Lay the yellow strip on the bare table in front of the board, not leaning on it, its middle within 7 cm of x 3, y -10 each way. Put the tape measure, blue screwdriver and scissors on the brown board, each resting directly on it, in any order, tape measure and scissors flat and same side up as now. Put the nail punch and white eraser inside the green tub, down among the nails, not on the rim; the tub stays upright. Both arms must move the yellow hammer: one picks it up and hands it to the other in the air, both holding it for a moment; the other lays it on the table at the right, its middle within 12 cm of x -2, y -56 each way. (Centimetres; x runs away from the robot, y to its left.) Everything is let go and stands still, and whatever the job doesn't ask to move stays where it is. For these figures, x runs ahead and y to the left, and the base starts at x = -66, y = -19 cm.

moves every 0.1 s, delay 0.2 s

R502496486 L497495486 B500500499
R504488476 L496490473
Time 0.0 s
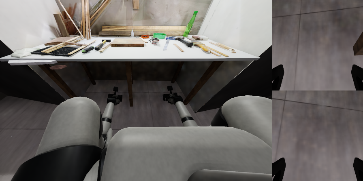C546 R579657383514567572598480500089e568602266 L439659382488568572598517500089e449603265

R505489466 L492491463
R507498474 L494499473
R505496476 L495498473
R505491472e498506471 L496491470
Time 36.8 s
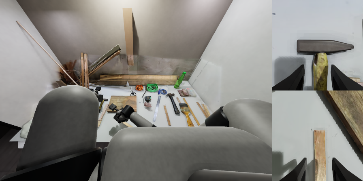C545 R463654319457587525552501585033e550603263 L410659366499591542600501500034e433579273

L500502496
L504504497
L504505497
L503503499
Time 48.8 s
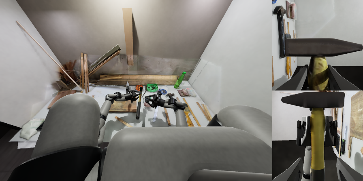C545 R517618343405501532500600499045e562609254 L513619355595501531501400501025e451597266

R495502503
R490500503e513497500
R490500503e518496499
R494501500
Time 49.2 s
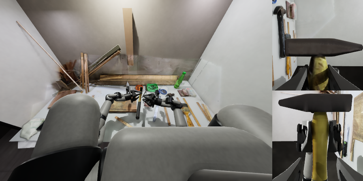C545 R513618345405500532500600500045e566609254 L513619355595501531501400501025e451597266

R497501502
R494500502
R493500502e508497501
R495500501500500501460e509497500
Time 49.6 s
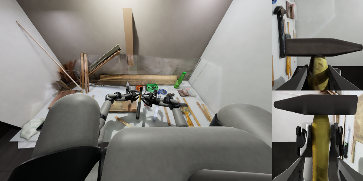C545 R511618346405500532500600500045e569608255 L513619355595501531501400501025e451597266

R499500499500500500460
R502501499499501500469
R501500499500500500476
R501499500500500500476
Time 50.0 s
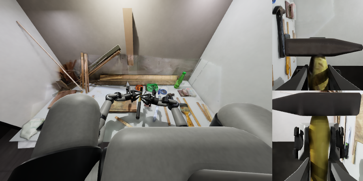C545 R508618346405500532500600500025e571607255 L514618355595500530500400500025e451597266

R501500500500500500476
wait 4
L500500500499500501526
L500500500499500501526
L500499500500500500523
R499496500 L500499500500500500505
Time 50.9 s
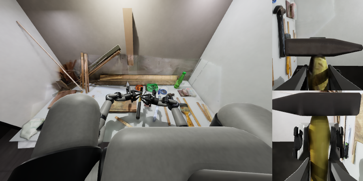C545 R509619346405501532500600499025e571607255 L514619355595501530501400501035e451597266

R499496500
R499496500
R499496500
R511499494503498498490 L486500495500500502500
R523501488506496495490 L471500491501500505500
R531505484507495492490 L462501489501499506500
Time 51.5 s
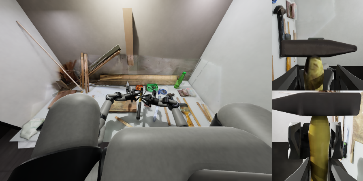C545 R509619345405501532500600500025e572607255 L513618355595501530501400501049e450597266

R524509483506493491490 L464511488499498509500
R516510482506491491490e537485497 L467515489499498511500
R509507488504494493490e530487499 L478512492499498509500
R511505491506494491490 L482512495500497510500
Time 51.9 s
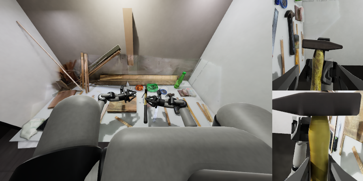C545 R519621340403506525509599509025e581605253 L500619353594510533511401499049e443595261

R513506490509492490490 L484515496501496512500e490497487
R515508488510489487490 L481518497501494515495
R515509487509489487490 L478519498501492517495
R514507488509489487490 L481518498501492516495
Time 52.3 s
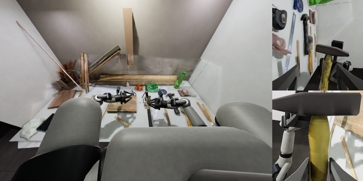C545 R524625335403516516519596519025e592600253 L493623351590523538525403498048e440595257

R515507489510489487490 L482519497501492516500
R515508489510489487490 L481519497502492517500
R515507489510489487490 L481518497502492517500
R515507489511488487490 L481518497502494517500
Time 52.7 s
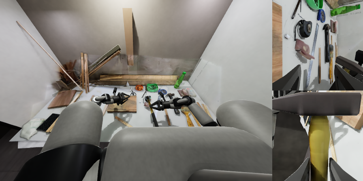C545 R529629329405531504530589535025e602593254 L485629352578540548546411500043e438595251

R514507489511488488490 L481517497502495517500
R515507489511488488490 L480517498501497517494
R515508489511488487490 L481516498501499517494
R515507490510488487490 L481516498500501517495
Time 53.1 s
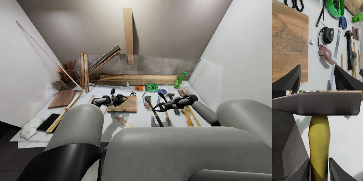C545 R534633324411545494536577552025e610584255 L478635352563554555565424501042e437596246

R515507490510488487490 L482515498498502515500
R515507491511487487490 L482516497496502513500
R515507490511487487490 L480513500496501512500
R516507491511487487490 L480515499494500511500
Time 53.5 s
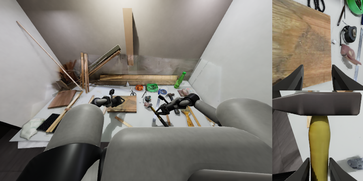C545 R539637319422561487537563568025e615577255 L471641351551566555579439501036e435594246

R516507491510487486490 L481516498493499511500
R516507490510488486490e510474505 L480514498492497514494
R515506491510488487490e509473505 L482513499491496515494
R518507493511488486490 L486511500491495516500
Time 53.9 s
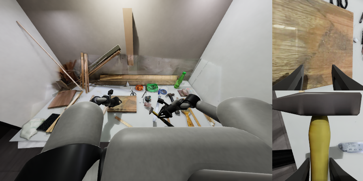C545 R544641314436575483532547582025e619570256 L462647351539578549587452507035e436594250

R520507495512488486490 L492511500492492515500e582537516
R518507493511489488490 L505510497492494513500
R517508491510489489490 L502506499493495514500
R518509490510490489490e504479501 L494505499493494517500
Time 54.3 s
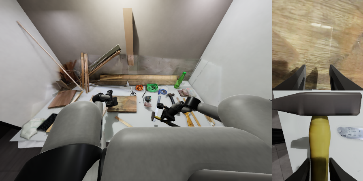C545 R550644309452586484524531592025e622562257 L454652350514590541595477519030e457604256

R518510489510490489490e504478502 L496504501494494517500
R519513491509490489490 L500500502497497510500
R522515498511491489490 L502499501
R514519497509493493490
